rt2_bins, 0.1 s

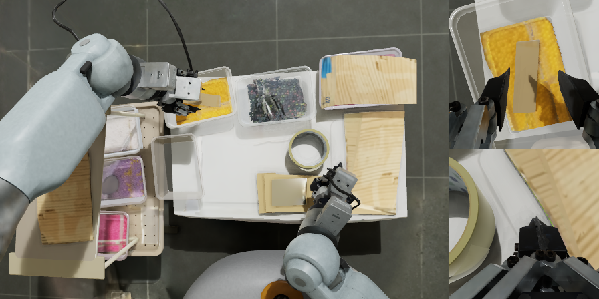R 415 -136 8, 56 -30 -77, -47 -88 0, 0. L 569 187 65, -4 -34 -94, -99 12 0, 45. Camera 440 4 910, 1 15 -99, -1 -99 -15

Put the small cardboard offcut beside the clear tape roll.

0 128 128 128 128 128 128 255 128 129 125 128 128 128 135
